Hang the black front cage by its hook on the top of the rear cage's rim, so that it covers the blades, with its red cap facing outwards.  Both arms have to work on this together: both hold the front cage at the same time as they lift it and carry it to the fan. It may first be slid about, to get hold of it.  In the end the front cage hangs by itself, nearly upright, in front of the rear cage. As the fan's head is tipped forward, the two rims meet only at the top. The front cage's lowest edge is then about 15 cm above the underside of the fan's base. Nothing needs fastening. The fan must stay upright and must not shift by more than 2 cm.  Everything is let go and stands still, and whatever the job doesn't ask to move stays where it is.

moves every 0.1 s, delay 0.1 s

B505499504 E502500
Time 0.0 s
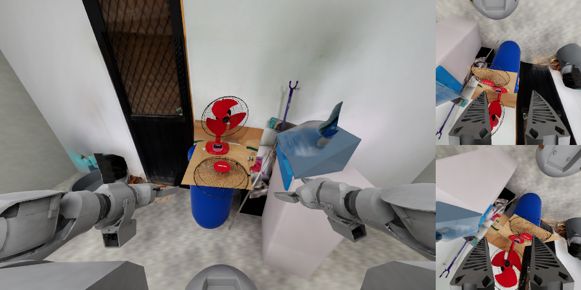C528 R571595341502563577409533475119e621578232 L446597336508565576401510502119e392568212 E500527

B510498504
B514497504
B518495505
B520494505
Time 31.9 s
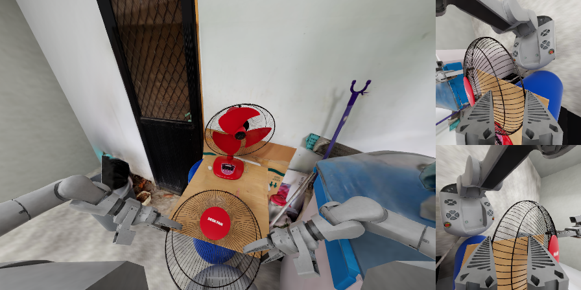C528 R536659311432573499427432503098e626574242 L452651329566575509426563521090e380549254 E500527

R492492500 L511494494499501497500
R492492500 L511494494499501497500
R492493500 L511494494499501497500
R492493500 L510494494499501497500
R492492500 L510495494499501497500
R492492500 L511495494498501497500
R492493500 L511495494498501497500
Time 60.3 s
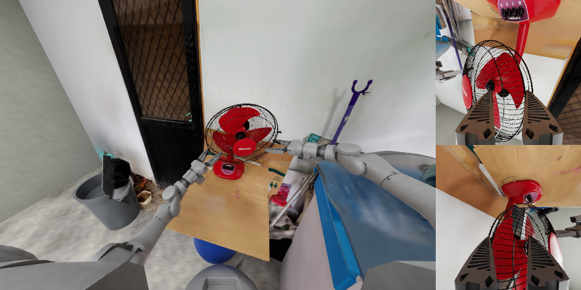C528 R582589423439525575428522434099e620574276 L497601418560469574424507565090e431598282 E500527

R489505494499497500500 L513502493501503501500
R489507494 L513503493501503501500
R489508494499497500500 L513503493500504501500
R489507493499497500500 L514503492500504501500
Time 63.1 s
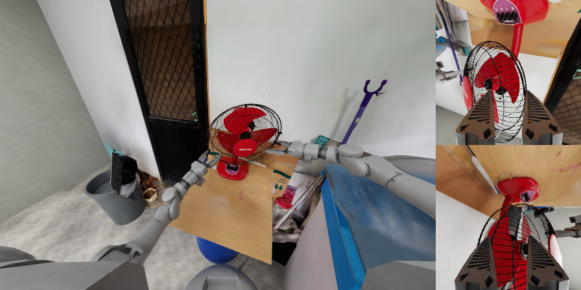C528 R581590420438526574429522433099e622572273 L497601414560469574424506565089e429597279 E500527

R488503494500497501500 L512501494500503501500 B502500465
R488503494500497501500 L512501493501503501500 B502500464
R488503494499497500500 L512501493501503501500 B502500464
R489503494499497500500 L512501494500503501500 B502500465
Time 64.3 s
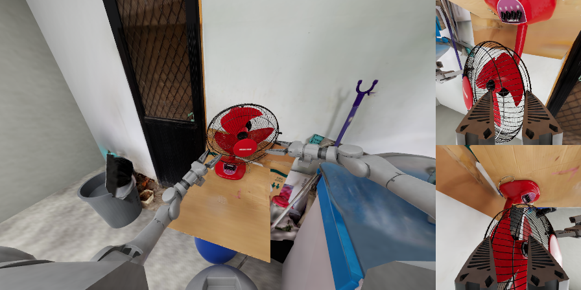C528 R583590421439525575428522434099e622572273 L499602416561469573425507566089e430598281 E500527

R489503494499497500500 L512501493501503501500
R489502494499497500500 L512500493501504501500
R489502495499497500500 L512499494501504501500 B502500493
R489501495500497501500 L512499494501503501500 B502500490
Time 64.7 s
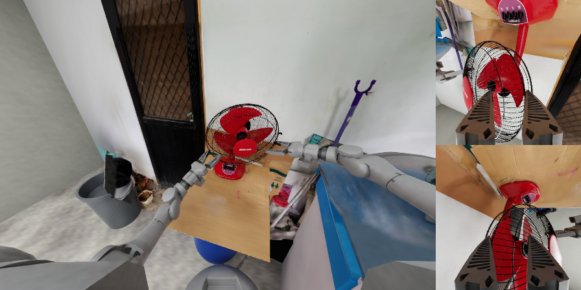C528 R582591421438526574429522433099e622573273 L498602416561469573425506565089e430598281 E500527

R488501495500497501500 L512499493 B502500492
R489502494500497500500 L512499493500503501500 B502500493
R489502494499497500500 L512500493500503501500 B502500494
R489502494499497500500 L512501493501503501500
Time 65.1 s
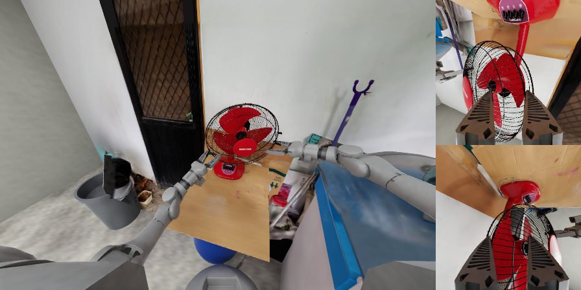C528 R582590421438525575428522434099e622573274 L498602416561469573425507566089e430598281 E500527

R488502494500497500500 L512502493501503501500
R489502495500497501500 L512500494501503501500
R489502495500497501500 L512499494501503501500 B502500495
R489502495500497500500 L512499494501503501500
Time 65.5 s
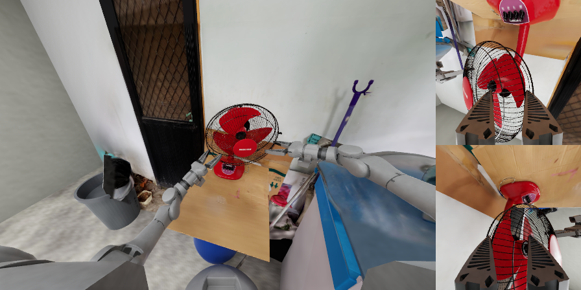C528 R582591421438525575429522434099e622573273 L498602416561469573425507565089e430598281 E500527

R489501494500497500500 L512499493501503501500
R489501494499497500500 L512499493501503501500
R489502495499497500500 L512499494500503501500
R489502495 L512499494500503501500
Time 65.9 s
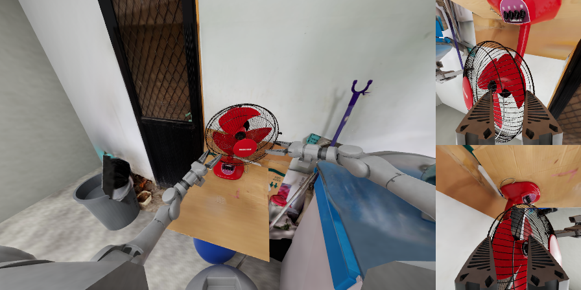C528 R582591421438526574429522433099e622573274 L498602416561469573425507565089e430598281 E500527

R489502495500497500500 L512501493501503501500
R489503494500497500500 L512502493501503501500
R489503494500497500500 L512500494501503501500
R489503494 L512499494501503501500
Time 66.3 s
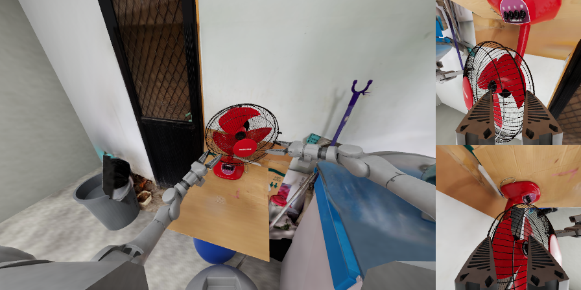C528 R582590421438525574429522433099e622572274 L498602416560469573424507565089e430598281 E500527

R489503494 L512499494501503501500
R489503494 L512499494501503501500
R489503494499497500500 L512499494501503501500
R489503495499497500500 L512499494501503501500
R489503495499497500500 L512499494501503501500
R489502494500497500500 L512499493501503501500
R489503494 L512499493500503501500
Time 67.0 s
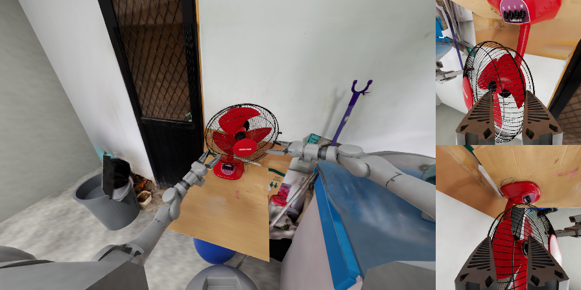C528 R582590421438525574429522433099e622572274 L498602416561469573424507565089e430598281 E500527

R489503494499497500500 L512499493500503501500
R489503494499497500500 L512500494501503501500
R489503494499497501500 L511501494501503501500
R489502494500497501500 L511500494501503501500
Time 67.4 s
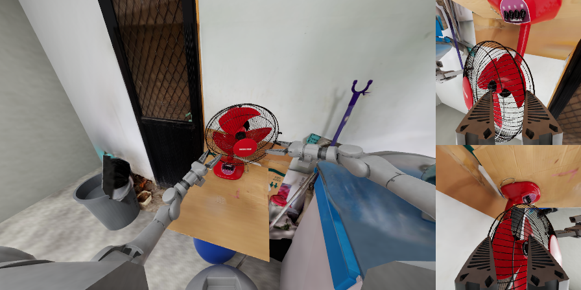C528 R582590421438526574429522433099e622572274 L498602416560469573424507565089e430598281 E500527

R489502494500497500500 L511499494501503501500
R489502494500497500500 L512499494501503501500
R489502494499497500500 L512499494501503501500
R489502495499497500500 L511499494501503501500
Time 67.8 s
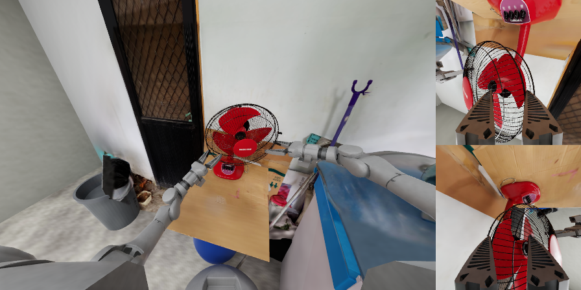C528 R582590421438525574429522433099e622573274 L498602416561469573425507565089e430598281 E500527

R489502495500497501500 L511499494501503501500
R489502495500497501500 L511499494501503501500
R489502494500497500500 L512499494500503501500
R489502494499497500500 L512499494500503501500
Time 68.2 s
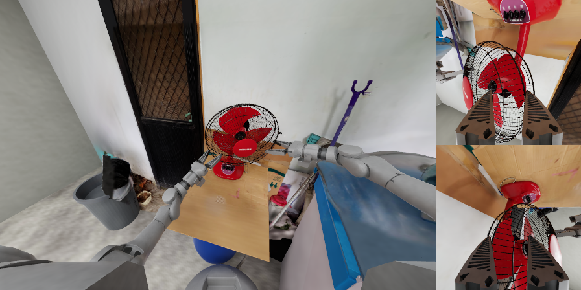C528 R582590421438525575429522433099e622573274 L498602416561469573425507565089e430598281 E500527

R489502494499497500500 L511500493501503501500
R488502494499497500500 L511501493501503501500
R489502494500497500500 L511500494501503501500
R489502495500497501500 L512499494501503501500
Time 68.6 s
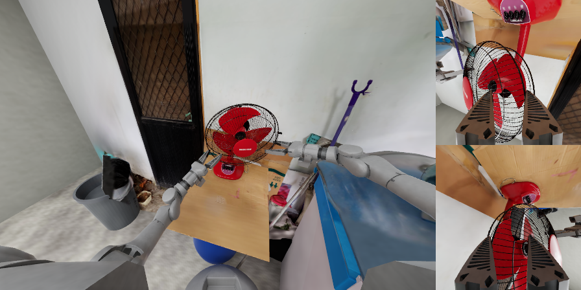C528 R582590421438526574429522433099e622572274 L498602416561469573425507565089e430598281 E500527

R489502495500497501500 L512499494501503501500
R489502494500497500500 L512499494501503501500
R489502494499497500500 L512499494501503501500
R489502494499497500500 L512499494500503501500
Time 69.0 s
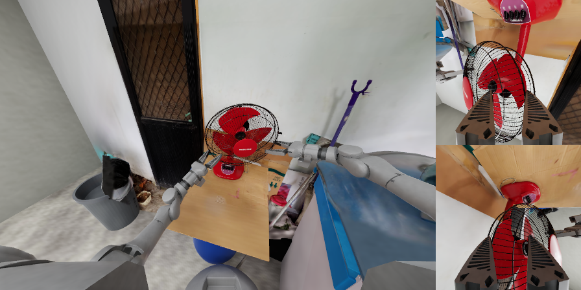C528 R582591421438525574429522433099e622573274 L498602416561469573425507565089e430598281 E500527

R489502495 L511499494500503501500
R488501495500497500500 L511500494501503501500
R488501494500497500500 L511501493501503501500
R488502494500497500500 L511500494501503501500
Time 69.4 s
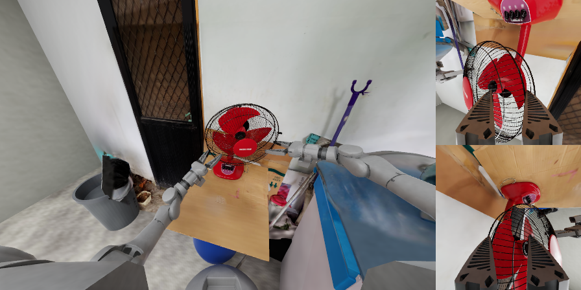C528 R582590421438526574429522433099e622572274 L498602416561469573425507565089e430598281 E500527

R489502494500497500500 L511499494501503501500
R489502495500497501500 L511499494501503501500
R489501495500497501500 L512499494501503501500
R489502494499497500500 L512499493501503501500
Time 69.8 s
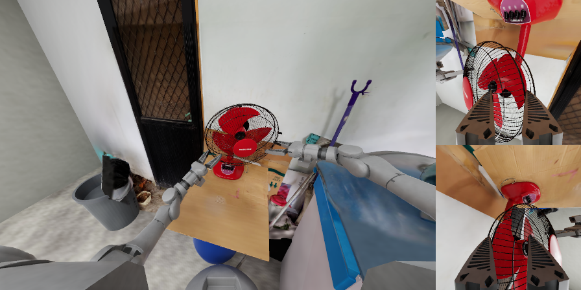C528 R582591421438525574429522433099e622573274 L498602416561469573425507565089e430598281 E500527

R489502494499497500500 L512499493501503501500
R489501495500497500500 L512499493501503501500
R489501495500497500500 L512499493501503501500
R489501495500497500500 L512499494501503501500
R489502494500497500500 L511499493500503501500
R489502493500497500500 L511499492500503501500
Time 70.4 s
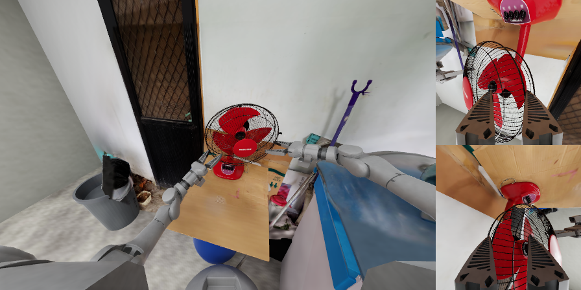C528 R582591421438526574429522433099e622573273 L498602416561469573425507565089e430598281 E500527

R488503492500497500500 L511501491501503501500
R488502492500497501500 L511502491501503501500
R488501492500497501500 L511502491501503501500
R488501492500497501500 L511501491500503501500
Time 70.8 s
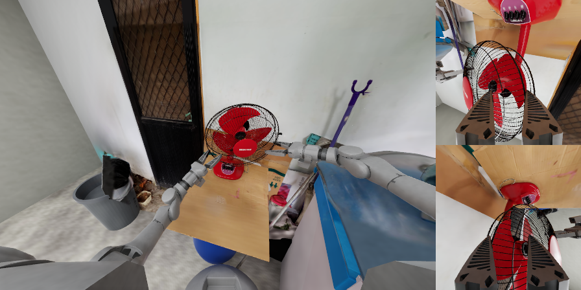C528 R582591420438526574429522433099e622573273 L498602415561469573425507565089e429598280 E500527

R488501491500497500500 L511501490500503501500
R487501492500497500500 L511502490500503501500 B501500495
R487501492500497501500 L511503491501503501500 B501500492
R488500493500497501500 L511502492501503501500 B501500490
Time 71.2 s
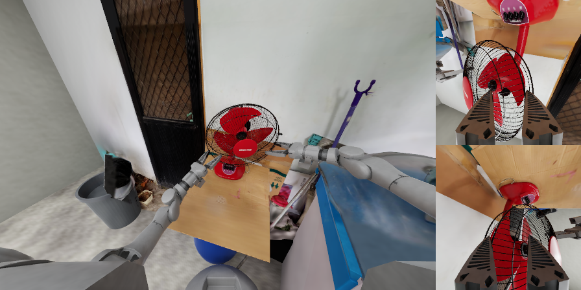C528 R582592419439526575429522434099e623572272 L498602414561469573425507565089e429598279 E500527

R488500493500497501500 L511502493500503501500 B501500490
R488500494500497501500 L511502494500503501500 B501500490
R488500494500497501500 L511502494500503501500 B501500489
R488500494500497500500 L511502494500503501500 B501500490
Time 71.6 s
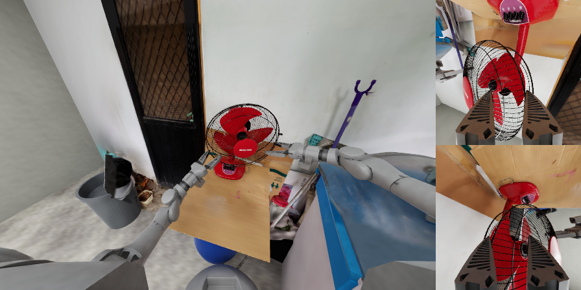C528 R582592419439526575428522434099e623572271 L498602414561469573425506565089e429599279 E500527

R488500494500497500500 L511502494500503501500 B501500494
R488500494500497501500 L511502494500503501500
R488501494499497501500 L511502494500503501500
R488500495499497501500 L510502494500503501500
